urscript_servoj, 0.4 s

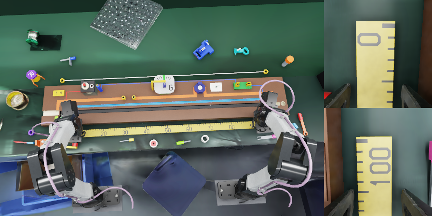R joints -17 104 52 -32 19 72, 279 -453 16, 0 -34 -94, -100 0 0, 48. L joints 12 103 52 -34 -20 -77, 279 426 15, 0 34 -94, 100 0 0, 48. Camera 81 24 1084, 27 -1 -96, -5 -100 0
servoj([-0.3041, 1.8093, 0.9145, -0.5639, 0.3312, 1.2487]) # right
rq_move(119) # right
servoj([0.2080, 1.8007, 0.9005, -0.5914, -0.3419, -1.3521]) # left
rq_move(117) # left

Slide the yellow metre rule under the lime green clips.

servoj([-0.3051, 1.8136, 0.9206, -0.5625, 0.3308, 1.2470]) # right
rq_move(255) # right
servoj([0.2083, 1.8008, 0.9008, -0.5898, -0.3418, -1.3520]) # left
rq_move(255) # left
